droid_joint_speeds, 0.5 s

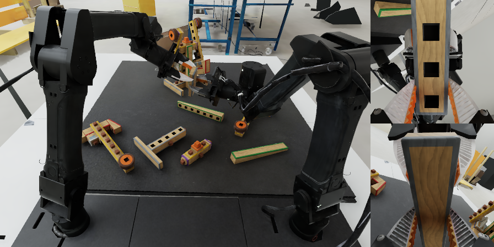R joints 23 106 43 60 -45 -32, 389 -23 225, 44 90 -2, 78 -37 50, 31. L joints -18 117 107 -61 63 -75, 370 -1 271, -16 -89 -43, 77 -39 51, 31. Camera -218 11 557, 77 0 -64, 1 -100 1

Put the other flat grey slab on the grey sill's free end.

[0.00, 0.00, 0.00, -0.01, -0.02, 0.00, 0.78, 0.00, 0.00, 0.00, 0.01, 0.00, 0.00, 0.30]
